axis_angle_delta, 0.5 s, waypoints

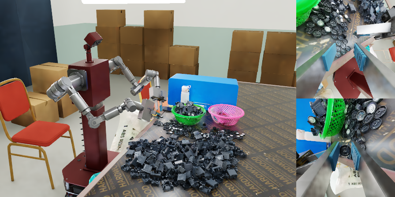R 501 62 84, 48 68 -55, -5 -61 -79, 23. L 482 152 102, 29 -64 -71, -52 -73 44, 36. Camera 1034 -1616 863, -32 88 -34, 94 34 0

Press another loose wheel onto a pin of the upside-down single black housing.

right position: 0.2 -2.3 2.6; rotation: 0.67 0.74 -0.11 50.7; gripper: 0.0
left position: 0.5 -6.4 2.6; rotation: -0.96 -0.28 -0.08 29.5; gripper: 3.6
